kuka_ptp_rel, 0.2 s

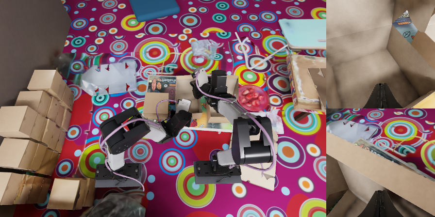R joints 3 82 41 6 -27 -16, 386 -136 161, 71 48 -51, 55 -83 -2, 0. L joints -60 105 38 37 -27 -23, 282 -105 83, 78 -44 -45, -43 -89 12, 0. Camera -138 8 919, 46 0 -89, -3 -100 -2

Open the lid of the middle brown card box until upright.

R: PTP_REL {A1 1.75, A2 2.53, A3 0.36, A4 2.74, A5 3.07, A6 1.93}
L: PTP_REL {A1 0.26, A2 -0.32, A3 -0.22, A4 0.20, A5 0.70, A6 0.10}
